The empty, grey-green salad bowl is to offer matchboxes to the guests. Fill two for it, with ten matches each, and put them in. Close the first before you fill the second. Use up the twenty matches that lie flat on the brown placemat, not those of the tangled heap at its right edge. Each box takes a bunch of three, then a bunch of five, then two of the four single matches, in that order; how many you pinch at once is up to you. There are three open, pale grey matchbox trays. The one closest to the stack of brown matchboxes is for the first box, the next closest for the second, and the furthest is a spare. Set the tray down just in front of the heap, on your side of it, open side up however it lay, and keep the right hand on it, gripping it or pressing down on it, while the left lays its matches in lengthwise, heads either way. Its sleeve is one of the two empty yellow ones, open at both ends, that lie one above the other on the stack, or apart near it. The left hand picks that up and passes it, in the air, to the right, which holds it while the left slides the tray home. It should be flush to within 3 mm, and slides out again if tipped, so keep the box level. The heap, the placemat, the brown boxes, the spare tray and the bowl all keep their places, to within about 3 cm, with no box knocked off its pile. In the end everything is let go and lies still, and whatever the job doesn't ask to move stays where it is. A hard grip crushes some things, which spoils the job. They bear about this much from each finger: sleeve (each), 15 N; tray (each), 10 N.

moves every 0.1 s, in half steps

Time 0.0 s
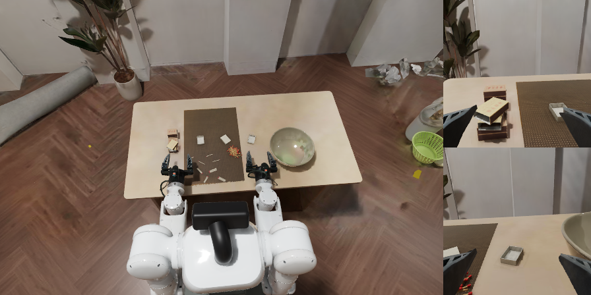C561 R543792411495513599600506504085e549769266 L446789403499511599600502501085e451768261

L507470506495508487495
L514438513489516473495
L511412517492518470495
L509412516492518470495
L512416519490518471495
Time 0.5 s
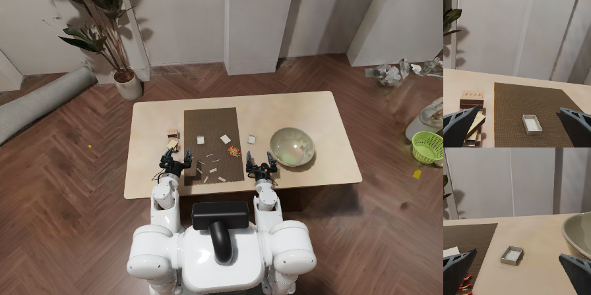C561 R543792411495513599600506504085e549769266 L450776406517521596596477488077e449769266

L515414524489516473495
L529426539482516478495
L539438549475514483495
L545458558475510493495
L548478561475508501495
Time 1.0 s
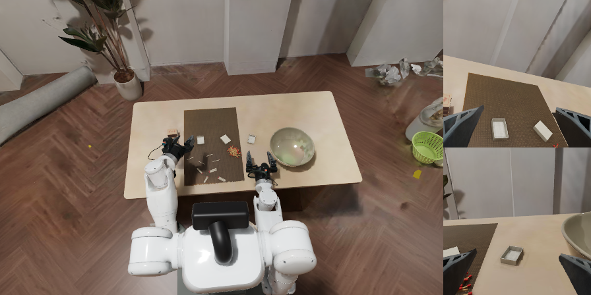C561 R543792411495513599600506504085e549769266 L458765415531538587590460485069e449770286

L543490548481506504495
L536510540484502509495
L529546535482498519495
L534548532482498517495
L526552522488494516495
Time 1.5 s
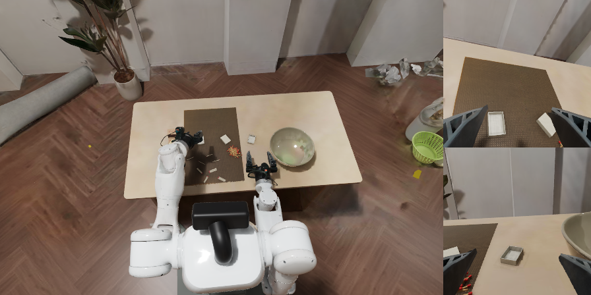C561 R543792411495513599600506504085e549769266 L466771424527553580594466492062e444767300

L513562515494492519495
L512576509494490519495
L512550502496494511495e491498502
L514550501496494511495e489498506
L502560509496492520495
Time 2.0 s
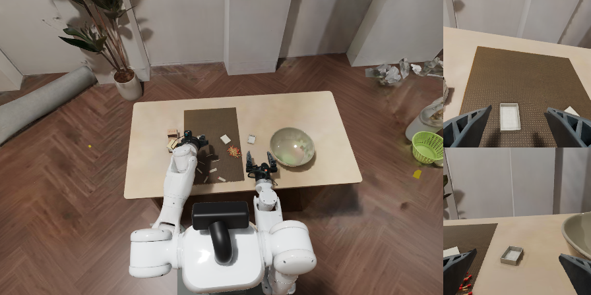C561 R543792411495513599600506504085e549769266 L467784427512559580598479501054e444767301

L511570506494492519495
L511546504496494511495
L511538504496496509500
L505534507498494512500
L507534504498494510500
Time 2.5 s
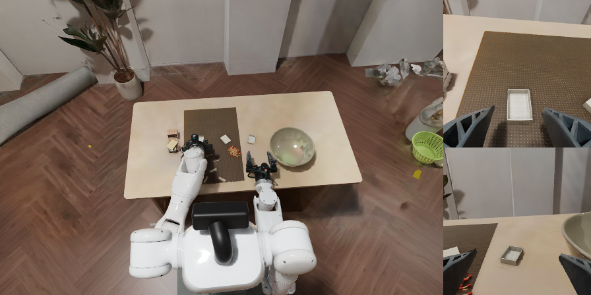C561 R543792411495513599600506504085e549769266 L468798428498563578599493508048e447766303

L509526504498496508500
L505522503497498505500e498496512
L505516503499498504500e496496511
L501514504499498506500
L502516502
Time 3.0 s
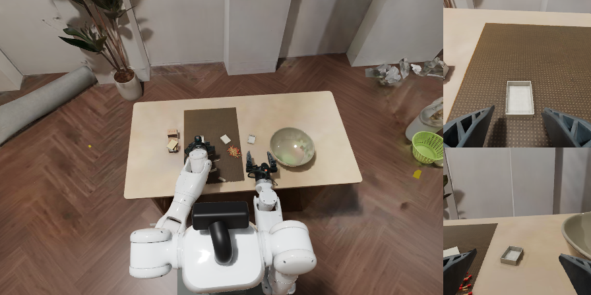C561 R543792411495513599600506504085e549769266 L469804429494564576599498510048e448766305

L504512503499498504500
L504512503
L506508501500498502500
hold
L504498503
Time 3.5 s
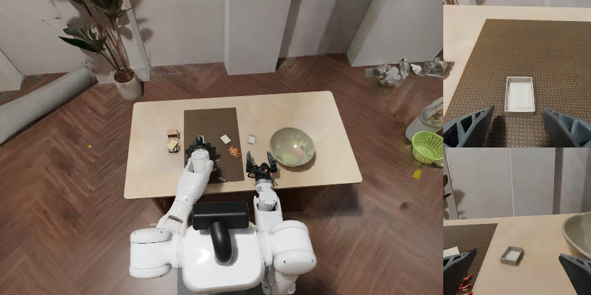C561 R543792411495513599600506504085e549769266 L470806429491565576599500512048e449765306

L502498502
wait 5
L499516522
L498532538500502500500
L498532540
L497518524
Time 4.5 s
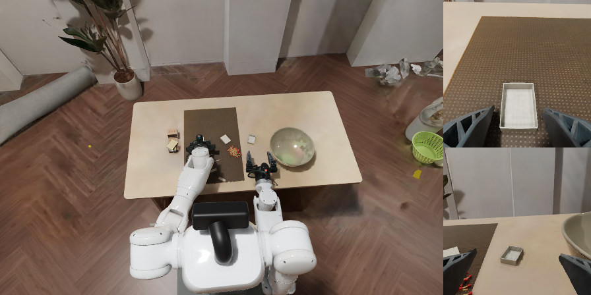C561 R543792411495513599600506504085e549769266 L469811435491565576599500511048e450763312

L501510516
L501510516
L501510513
L500506508
L502502502500502500495
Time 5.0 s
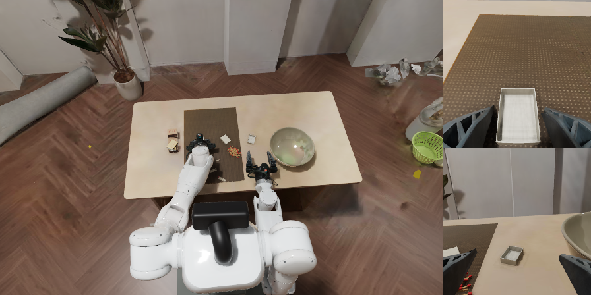C561 R543792411495513599600506504085e549769266 L469813438492565576599500511047e450761315

L502500500500502500495
L500500500500500500495
L498500500500500500495
L498500500500500500495
L498500500500500500495
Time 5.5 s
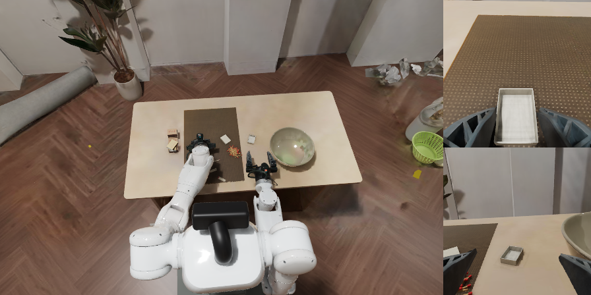C561 R543792411495513599600506504085e549769266 L469813438492565576599500511039e450761315

L498500500500500500495
L498500500500500500495
L500500500500500500495
hold
hold
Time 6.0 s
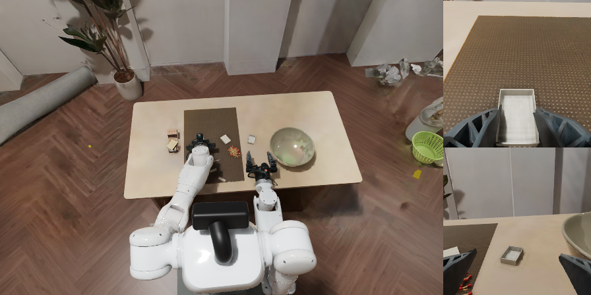C561 R543792411495513599600506504085e549769266 L469813438492564576599500511032e450761315

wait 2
L500478500500500500495
L500454500500500500495
L500462502502500500495
L500484502502500500508
hold
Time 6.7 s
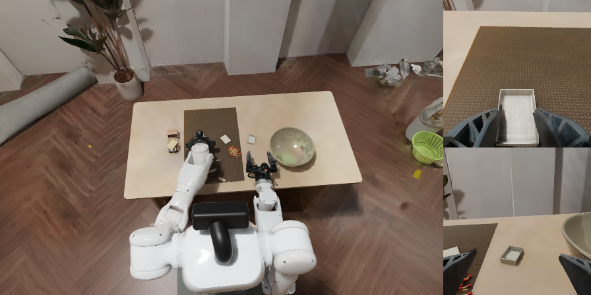C561 R543792411495513599600506504085e549769266 L470807438492564576599500510031e450761314

hold
hold
R494506491496492497495 L523496480500512500500
R487512483493482494495 L545492460500524500500
R490512481493484494495 L545494460500524500500
R492512482493484494495 L545494460500524500500
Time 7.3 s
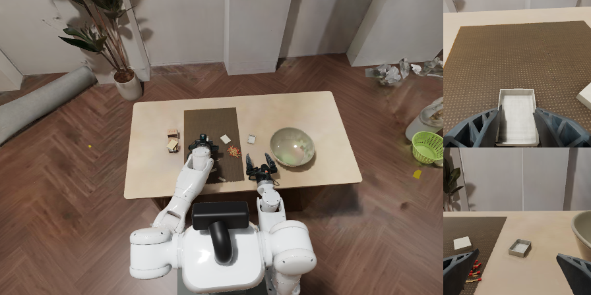C561 R541793409487517598599504513080e553768265 L476806433501564577600500498031e446764310

R486514479493480494495 L552490456500528500500
R493512482493484494495 L545492460500524500500
R493514482493484494495 L545494460500524500500
R488512481493482494495 L554496456500528498500
R492512482493486494495 L545498460500524500500
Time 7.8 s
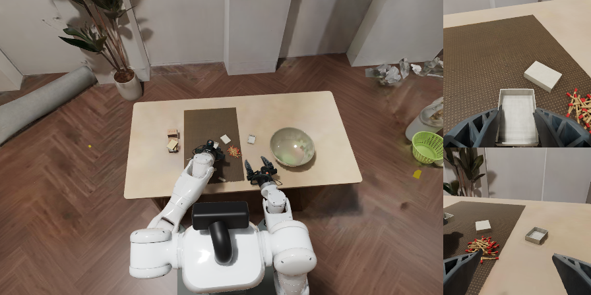C561 R537797404471524593596501530071e561767264 L489803422520564574596500473031e439765305

R490510481493484494495 L543500460498524500500
R486514479491480494495 L552500456500528500500
R491512484493484494495 L545502462500524500500
R491510484493484494495 L545504460500524500500e469492504
R486512479493480494500 L552504456500528500500e466488507
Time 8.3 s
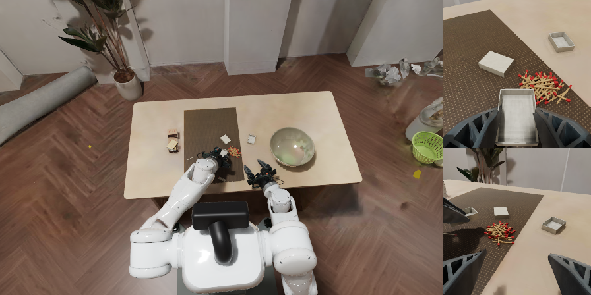C561 R533800399458532585590499544063e568765264 L501804411536565567588499453032e433764303

R491510484495484495500 L544504464502524500500
R491512484493484494500 L544504464502524500500
R486514481491482494500 L547506461500526500500
R489512483493484494500 L544504464500524500500
R489510485495484497500 L532512474502518500500
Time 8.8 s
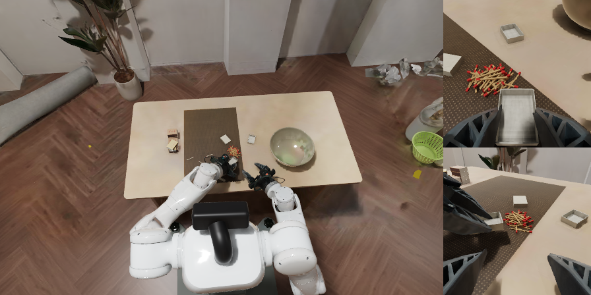C561 R530803394448539576582499557063e574764266 L512806402550564558576499435032e428762305

R491510486495484497500 L524518483502512500500
R492508488495488495500 L517522485500510500500
R494508491496490497500 L515516489500508500500
R493504494496492497500 L508510493
R495506495496492497500 L504510499
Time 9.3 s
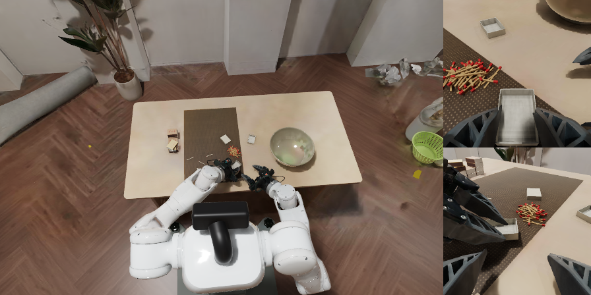C561 R528805392442543569576499564063e578763268 L516810398553565555572500430032e428762305

R492504490496490497500 L502510500
R494508489496490497500 L502512500
R494508491496490497500 L504510499
R494508491496490497500 L504512499
R497504495496494497500 L504506499
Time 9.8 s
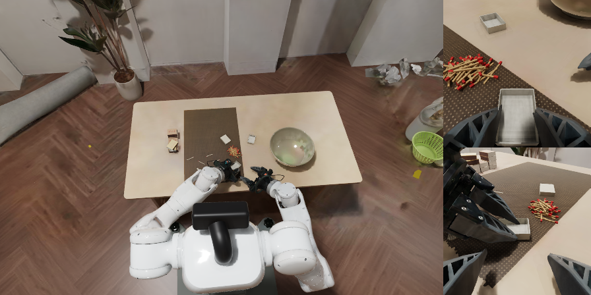C561 R526806389438546563571500570063e581762270 L516812399553564555572500430032e428762305

L504502499
L504500499
L504500499
L504500499
L504500499
hold
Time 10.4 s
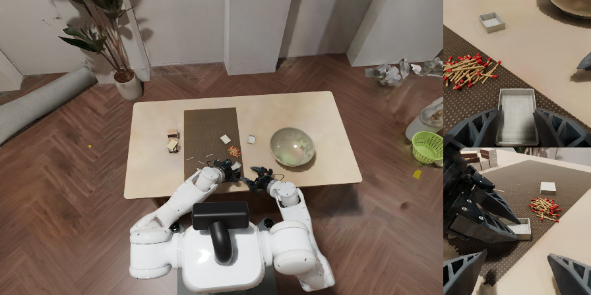C561 R527807389438547562571500571063e582762271 L516813398553564555572500430032e428762305

hold
hold
L500500500500502500514
L500500500500502500513
L498500502500500500508
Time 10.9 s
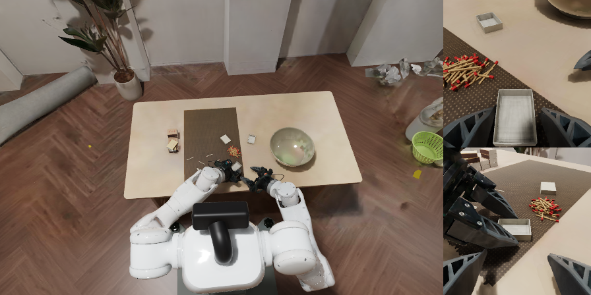C561 R527807389437547562570500571063e582762271 L517813398554564554571499430043e428762305

hold
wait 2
L489478492
L479456481
R485508511 L461458473493494505495
R470518524500498500500 L443474468485488511495
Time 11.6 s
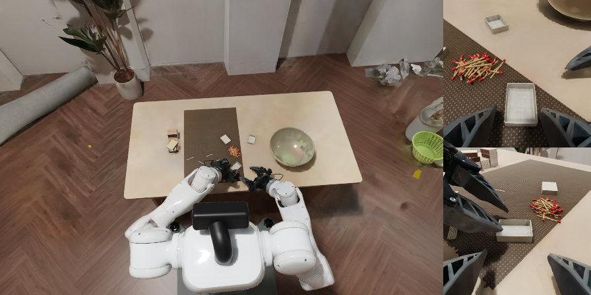C561 R525808390437547562570500571063e581762272 L510807394550568553573499432041e424762303

R477514520 L463486480490492508495
R479510522 L463492480488492508495
R474518527502498500500 L445500472481486512495
R475514521 L457496481486488509495e487496495
R486506518 L459498479486490509495e456470525
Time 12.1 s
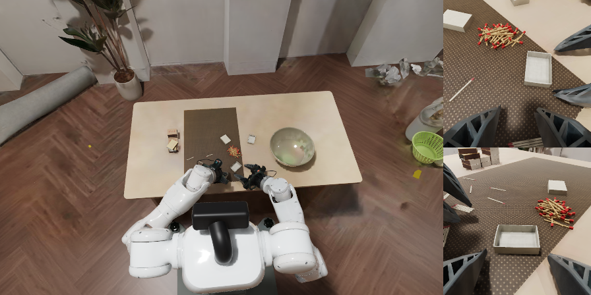C561 R519812395436547561569500573063e577765278 L499806388539579547580497440033e421761300

R489506514 L442498474483488515495
R492506509 L452494486489492514495
R495504505 L458494485489492512495e463462531
R497504505 L455496478485490511495
R497502505 L452494486487492512495
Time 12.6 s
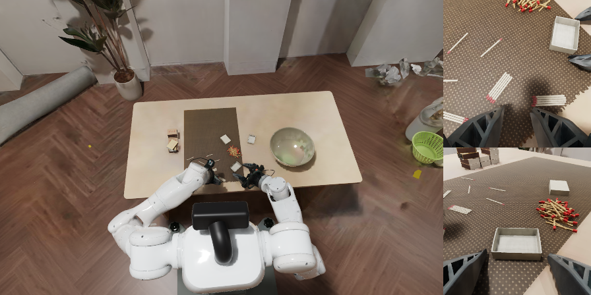C561 R517813397436547561569500573063e576765280 L486806383525589539586498449025e410752307

L477496491492496507495e479472520
R502502502500502500495 L479498494494496507495
R502502500500502500495 L477498491494496507500
R500502500500500500495 L480498490493496505500e483478513
R500502500500500500495 L484498490493496503500e480470518
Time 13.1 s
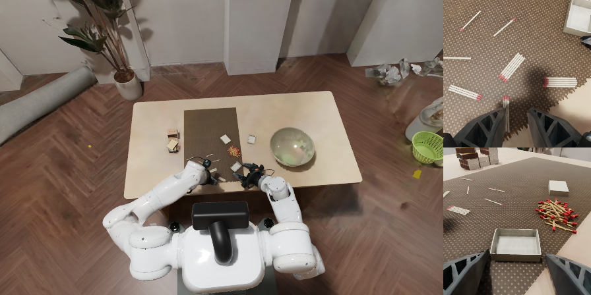C561 R517813397436547561569500572057e576765280 L481806380520592533588498453020e407747310

R500502500500500500495 L482494496497498505500
R500500500500500500495 L487496495497498505500
R500500500500500500495 L489498494495498503500e486474518
R500500500500500500495 L487500493495498503500e481466521
R500500500500500500495 L486496499
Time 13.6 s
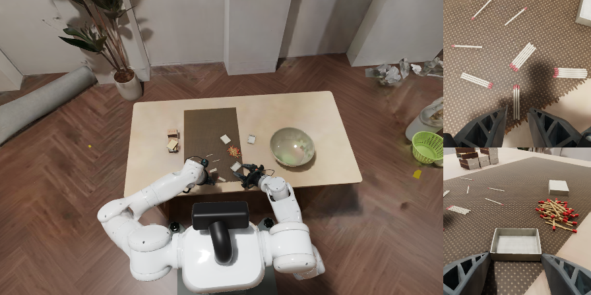C561 R517813397436547561569500572049e576765280 L477806379516594531590500456020e404742314

R500500500500500500495 L496498499
Le497492505
Le497492505
R500500500500500500508
hold
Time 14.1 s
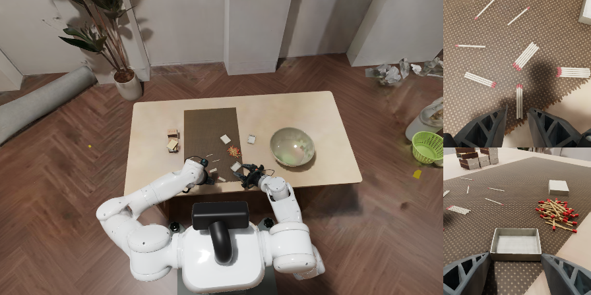C561 R517813397436547561569500572049e576765280 L476806379515594531590500456020e403740315

hold
Le494482511
Le494482511
L495498503
L500500502
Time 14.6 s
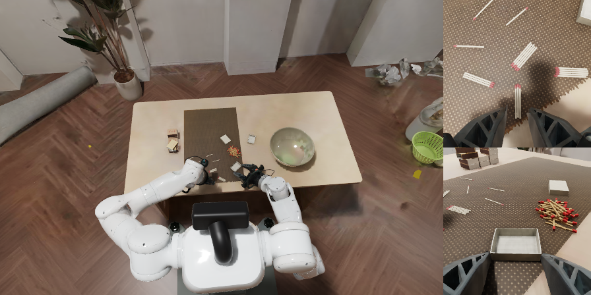C561 R517813397436547561569500572049e576765280 L477806379515594531589500455020e402738316

hold
hold
hold
hold
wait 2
L505524507
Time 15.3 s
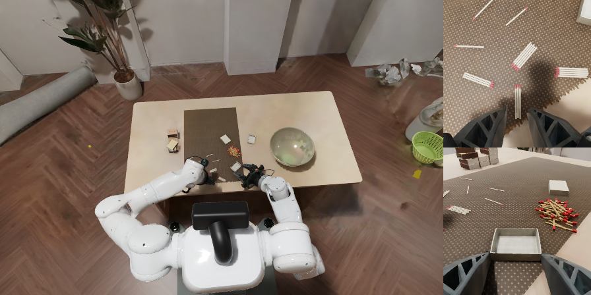C561 R517813397436547561569500572049e576765280 L477806379515594531589500455020e402738316

L507542514
L509536508
L507524504e504486519
L507520506e501480523
L500512508
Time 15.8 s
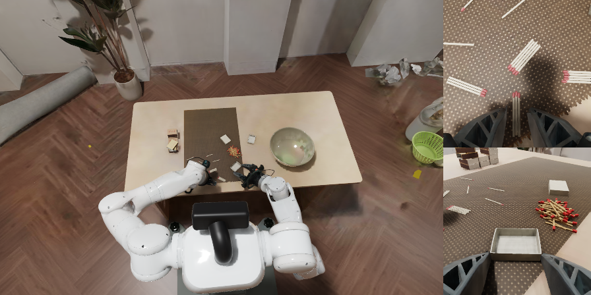C561 R517813397436547561569500572049e576765280 L478813381516594530590499456020e404738319

L499506506
L500504502
L500504500e501492506
L500504500500500500495e501492506
L500504500500500500495
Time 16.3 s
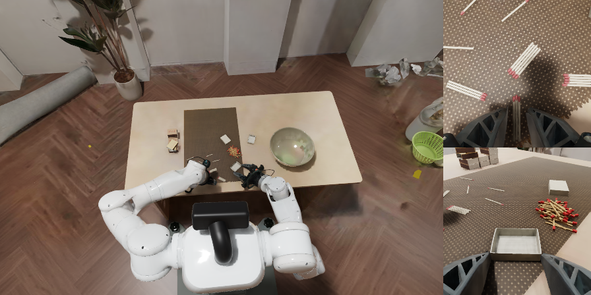C561 R517813397436547561569500572049e576765280 L479814382516594531589499455017e404736320

L498504500500500502492
L496504499500498502493
L494504501500498502494
L491504502502500502495
L494504501502500502495
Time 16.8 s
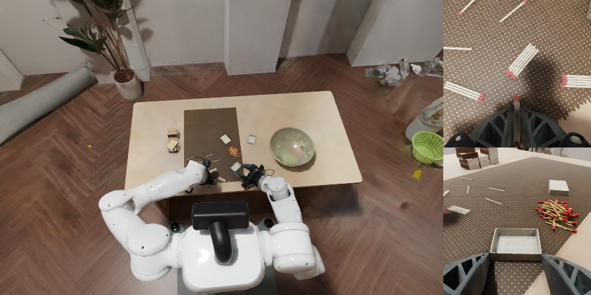C561 R517813397436547561569500572049e576765280 L479814382516594531589499455004e404736321

L494504499
L494504499
L494504499
L503478495500500502505
L512450490
L519454498
L513476505
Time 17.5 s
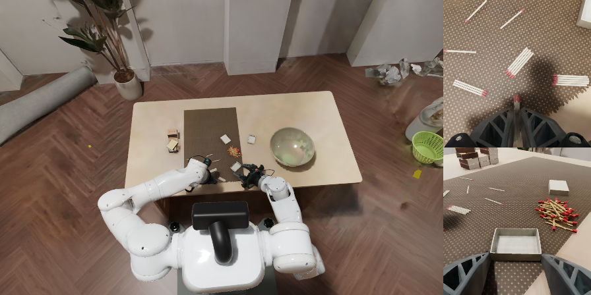C561 R517813397436547561569500572049e576765280 L479808381514594531590501456004e404735321

L506494501
L506494499
L506494499
L508494500
L506496501
L504498501
L504498501
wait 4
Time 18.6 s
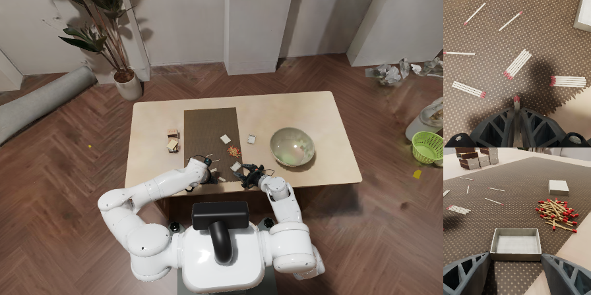C561 R517813397436547561569500572049e576765280 L480808381515594531590500456004e405735322

L528498514500506500508
L553496528500514500500
L559496533500514500500
L554496534500512500500e543478550
L558496535500514500500e546468555
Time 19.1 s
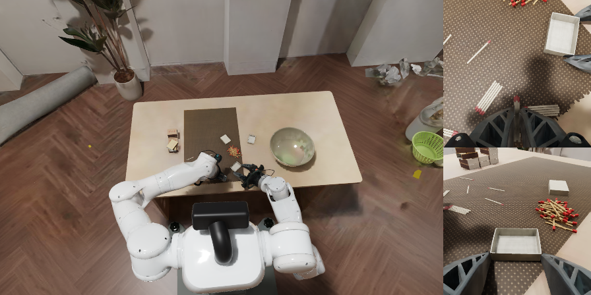C561 R517813397436547561569500572049e576765280 L493807387519594528584499446004e414734330

L551494537502514502500
L552496535502514502500
L555498532502514500500
L551496531500512500500e549464541
L528498520500506502500e529456535
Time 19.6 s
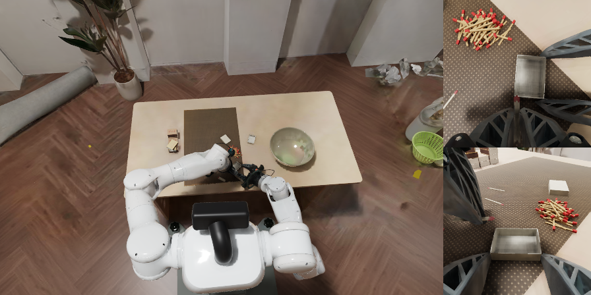C561 R517813397436547561569500572049e576765280 L507806394523594525577499436004e425729339

L517496524504506503500
L521500519502508502500
L523500515500506502500
L519498514500504500500e526466522
L514500511e520460521
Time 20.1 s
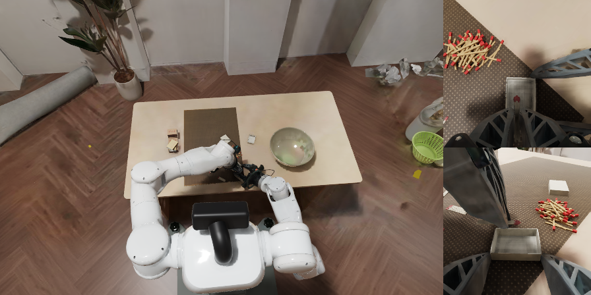C561 R517813397436547561569500572049e576765280 L513805396525594524574498432004e431724344

L505498517504504503500
L510500512
L510500510500502502500
L511500508e520472512
L506500509502502500500e516468513
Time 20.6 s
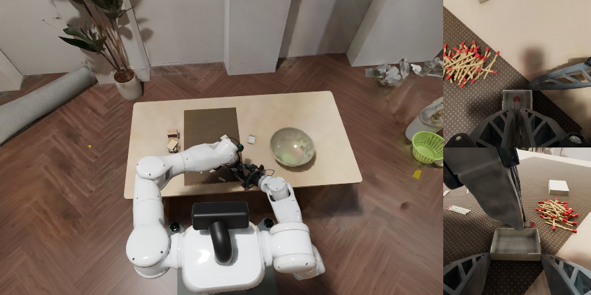C561 R517813397436547561569500572049e576765280 L516805399525594524572499430004e436719347

L498500510
L495502505
hold
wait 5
L500510500
L500518500
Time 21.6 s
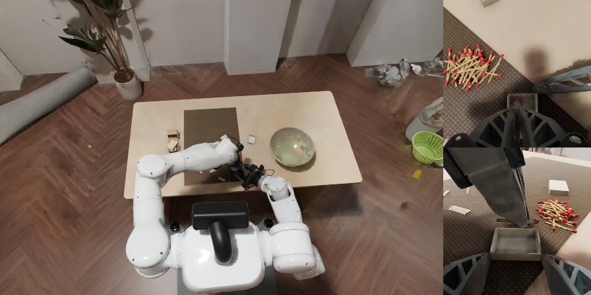C561 R517813397436547561569500572049e576765280 L516806400524594525571500430004e437717347

L501522496
L501520494498498500500
L501514496e511488504
L501514496e511486506
L500510502
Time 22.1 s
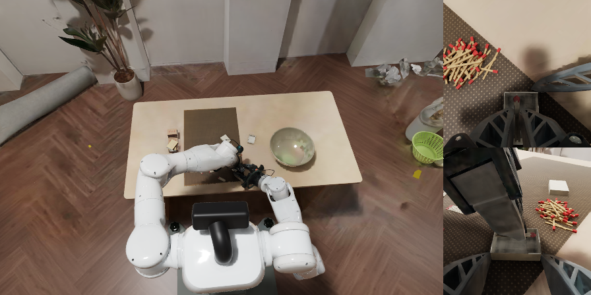C561 R517813397436547561569500572049e576765280 L516810400524594525572500431004e439716348

L500514500
L500512498
L501508496
hold
hold
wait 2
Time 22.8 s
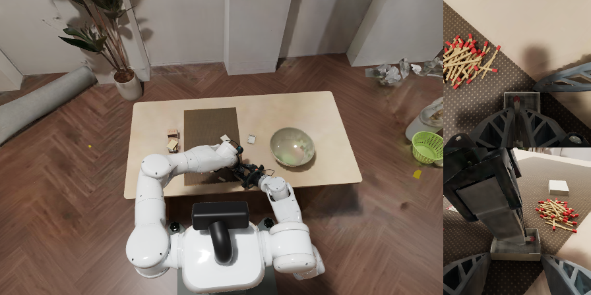C561 R517813397436547561569500572049e576765280 L516812400524594525572500431004e439717348

L500500498500500500514
L500500500500500500506
hold
hold
hold
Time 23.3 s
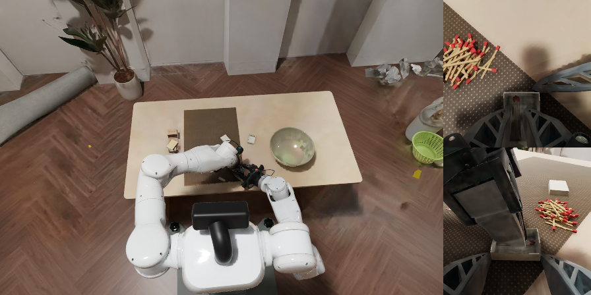C561 R517813397436547561569500572049e576765280 L516812400524594525572500431010e438717348

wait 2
L493476496
L487452493500498500500
L462460486500490500500
L444484476500486500500
L437500468500486500500
